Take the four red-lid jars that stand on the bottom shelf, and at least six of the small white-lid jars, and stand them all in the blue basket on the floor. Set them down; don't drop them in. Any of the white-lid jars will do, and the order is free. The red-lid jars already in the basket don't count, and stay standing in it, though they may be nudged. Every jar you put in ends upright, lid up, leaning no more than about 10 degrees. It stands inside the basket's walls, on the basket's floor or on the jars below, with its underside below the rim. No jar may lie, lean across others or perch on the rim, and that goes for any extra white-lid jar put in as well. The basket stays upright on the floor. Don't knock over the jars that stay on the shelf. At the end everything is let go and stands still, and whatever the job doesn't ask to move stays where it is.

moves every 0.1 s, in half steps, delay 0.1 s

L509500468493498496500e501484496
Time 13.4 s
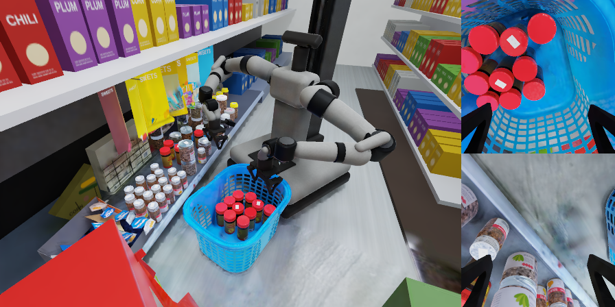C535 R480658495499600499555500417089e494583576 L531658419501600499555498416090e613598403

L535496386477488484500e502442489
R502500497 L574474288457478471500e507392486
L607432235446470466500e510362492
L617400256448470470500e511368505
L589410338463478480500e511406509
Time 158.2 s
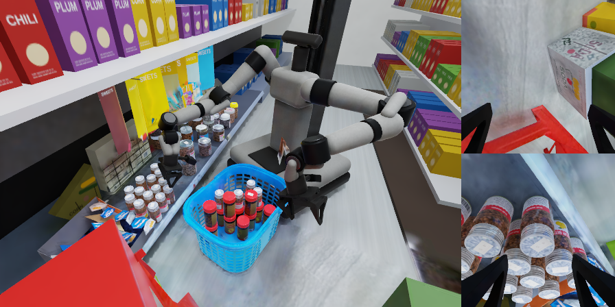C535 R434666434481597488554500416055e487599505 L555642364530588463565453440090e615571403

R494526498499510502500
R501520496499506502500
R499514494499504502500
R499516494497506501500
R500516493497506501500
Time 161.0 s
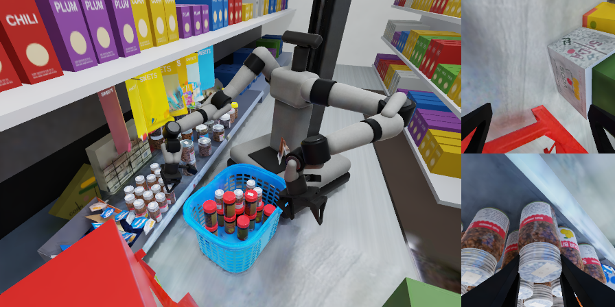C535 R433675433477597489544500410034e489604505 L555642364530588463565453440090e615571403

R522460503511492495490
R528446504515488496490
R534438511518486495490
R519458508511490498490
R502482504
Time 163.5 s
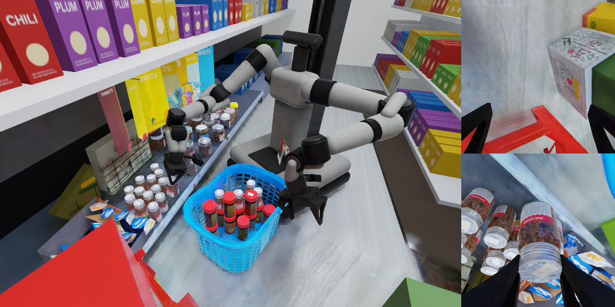C535 R442652421473596491540503409034e487596504 L555642364530588463565453440089e615571403

R530440443485516504490e501474496
R540444447486518503490e501474496
R550448449487518501490e501474496
R555454457488520499490e501472498
R560462468489520498490e501472498
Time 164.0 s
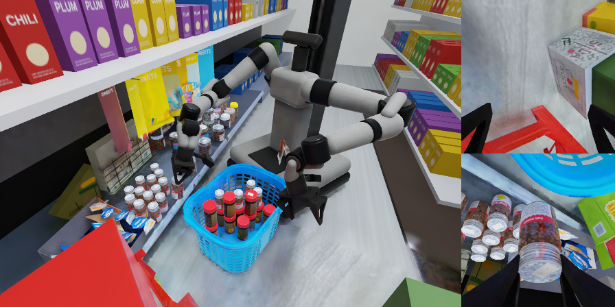C535 R452640407468593485527493404034e488590503 L555642364530588463565453440089e615571403

R566470477492520494490e502472501
R565480488494522494490e502472501
R566488498497522493490e503472499
R568498509501522491490e503472499
R564504519504524491490e503472499
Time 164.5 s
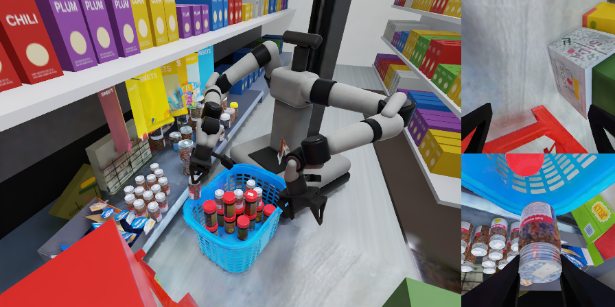C535 R469637404469594486509488401034e488584503 L555642364530588463565453440089e615571403

R562512529507524493490e504472501
R561516538510524492490e504474501
R555520547510524492490e503476502
R548522551512526493490e503476502
R543524558513526494490e503478502
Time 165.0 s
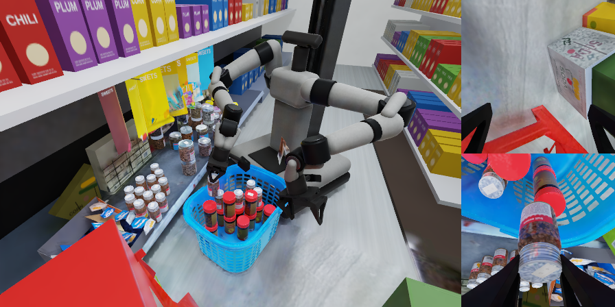C535 R484642413473596499488496401034e489578503 L555642364530588463565453440089e615571403

R539522560513524494490e503480502
R535520559514522497490e503480502
R528518559514522497490e503482502
R526516555513520499490e503486502
R521512548511518498490e503486502
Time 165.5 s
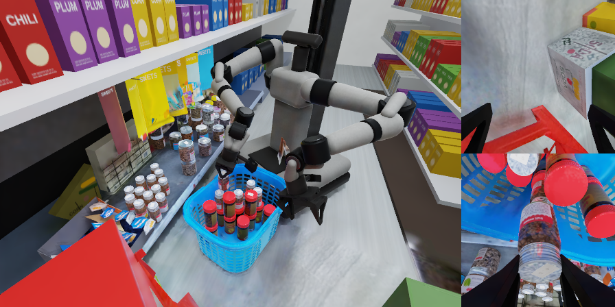C535 R492649428477596515469507405034e490574504 L555642364530588463565453440089e615571403

R517510540508516498490e502488501
R512504529506512499490e502492501
R508500517503506499490e502494501
R504498508e500496500
R504498505
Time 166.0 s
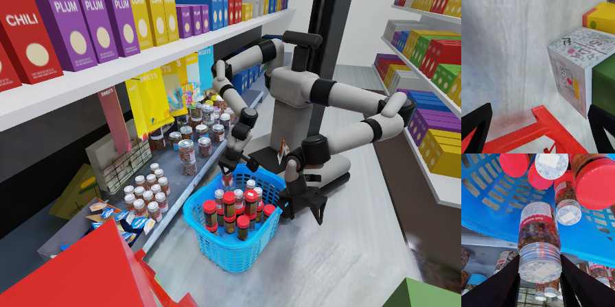C535 R495651435479595522462512409034e491572504 L555642364530588463565453440089e615571403

R503500502
R503500502
R503500502
R503500502
hold
R503500502
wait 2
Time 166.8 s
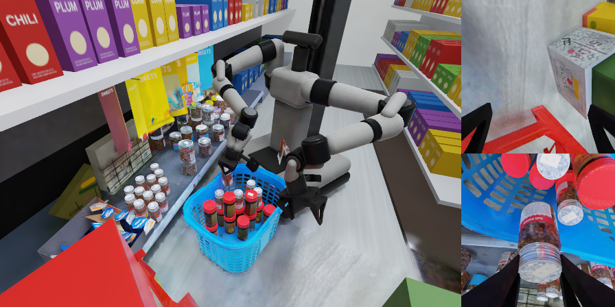C535 R495651435479595522461513409034e490572504 L555642364530588463565453440089e615571403

hold
R502506501500504500490e499506497
R504526505497514501490e498524496
R508550510492526502490e498548496
R513568513489532502490e498566496
R516568513488532504490e501570496
R518556509491528503490e503560495
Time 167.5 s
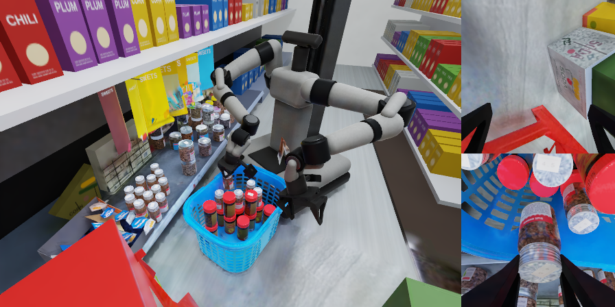C535 R496660439483596522442508419034e490580504 L555642364530588463565453440089e615571403

R514538504493518503490e505540496
R505516496494506501490e502518497
R494502491
R494500494
R498500496
